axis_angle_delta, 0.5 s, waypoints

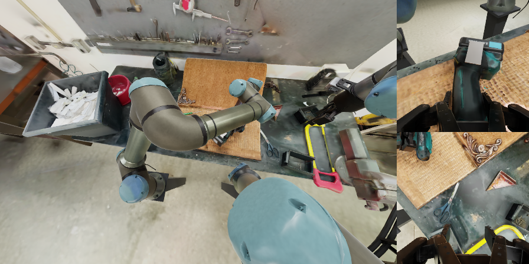R 379 -476 307, 6 -3 -100, 76 -65 6, 60. L 375 -140 89, -57 28 -77, 48 87 -5, 52. Camera 84 -10 765, 37 9 -92, 11 -99 -5

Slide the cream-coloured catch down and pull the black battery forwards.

right position: -1.1 9.9 -5.0; rotation: -0.03 0.04 -1.00 17.0; gripper: 6.0
left position: 2.1 0.6 0.4; rotation: 0.04 0.00 1.00 57.1; gripper: 1.2
